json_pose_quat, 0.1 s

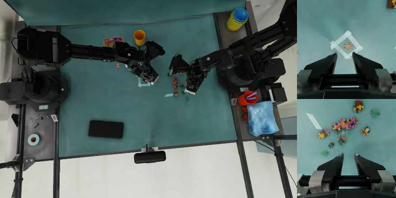R -31 -226 44, 0 2 -100, 91 -42 -1, 23. L 20 2 43, -1 1 -100, -66 -75 0, 34. Camera -271 -8 861, 21 -1 -98, -10 -100 -1
{"right": {"position": [-0.031, -0.226, 0.044], "rotation": [0.009, -0.844, -0.537, -0.005], "gripper": 0.023}, "left": {"position": [0.020, 0.002, 0.043], "rotation": [0.001, -0.936, 0.351, 0.004], "gripper": 0.034}}

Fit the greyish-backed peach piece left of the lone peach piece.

{"right": {"position": [-0.033, -0.232, 0.040], "rotation": [0.001, -0.842, -0.540, 0.000], "gripper": 0.022}, "left": {"position": [0.017, -0.009, 0.031], "rotation": [0.000, -0.938, 0.346, 0.003]}}
